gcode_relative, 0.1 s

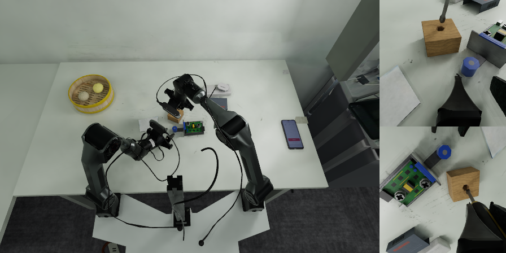R 405 11 128, 22 14 -97, 53 81 24, 23. L 313 56 31, 65 -56 -52, -65 -76 0, 41. Camera -189 -16 972, 49 -3 -87, -3 -100 1

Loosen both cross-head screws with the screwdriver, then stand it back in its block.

T1 G91 G1 X0.0 Y1.1 Z-1.5 A0.0 B0.0 C0.0 S0.0
T2 G91 G1 X0.0 Y0.0 Z0.0 A-0.1 B0.1 C0.3 S42.2
